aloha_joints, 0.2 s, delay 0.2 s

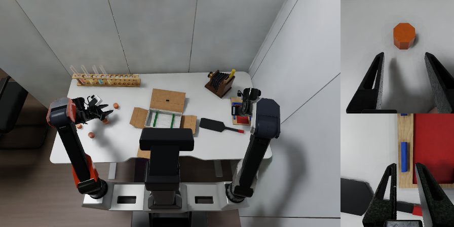R joints -15 115 -58 4 7 -6, 398 -387 71, 43 -2 -90, -5 -100 0, 19. L joints 19 131 -49 -33 -52 44, 430 347 36, 62 -59 -52, -69 -73 0, 45. Camera -114 -35 986, 48 2 -88, 2 -100 -1
[0.331, 2.280, -0.859, -0.572, -0.903, 0.772, 0.48, -0.253, 2.002, -1.018, 0.070, 0.130, -0.104, 0.20]

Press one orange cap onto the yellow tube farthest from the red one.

[0.275, 2.332, -0.880, -0.649, -0.870, 0.715, 0.49, -0.253, 2.002, -1.018, 0.070, 0.130, -0.104, 0.21]
